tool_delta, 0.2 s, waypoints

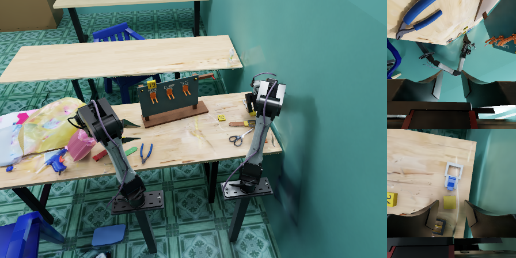R 333 934 1065, -20 67 71, 96 -3 29, 70. L -252 823 772, 80 49 34, -4 -52 85, 49. Camera 974, 0 72 70, 100 0 0

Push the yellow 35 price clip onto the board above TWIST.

R479496512503494503501 L500500500500500500499
